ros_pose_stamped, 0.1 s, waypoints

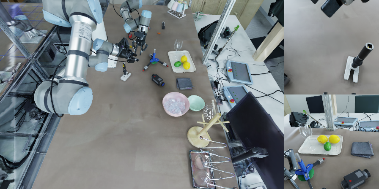R 349 -289 270, 75 33 -58, 32 -94 -12, 46. L 347 -152 197, -20 -52 -83, -97 24 8, 40. Camera 439 -1150 1009, -3 58 -82, 100 6 0
right_pose: {position: {x: 0.3486, y: -0.2892, z: 0.2696}, orientation: {x: -0.881, y: -0.117, z: -0.440, w: 0.127}}
right_gripper: {position: 0.0460}
left_pose: {position: {x: 0.3470, y: -0.1517, z: 0.1974}, orientation: {x: 0.598, y: -0.747, z: 0.145, w: 0.252}}
left_gripper: {position: 0.0400}

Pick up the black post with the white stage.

right_pose: {position: {x: 0.3486, y: -0.2891, z: 0.2691}, orientation: {x: -0.878, y: -0.121, z: -0.444, w: 0.130}}
right_gripper: {position: 0.0461}
left_pose: {position: {x: 0.2729, y: -0.1879, z: 0.1834}, orientation: {x: 0.463, y: -0.783, z: 0.210, w: 0.360}}
left_gripper: {position: 0.0399}
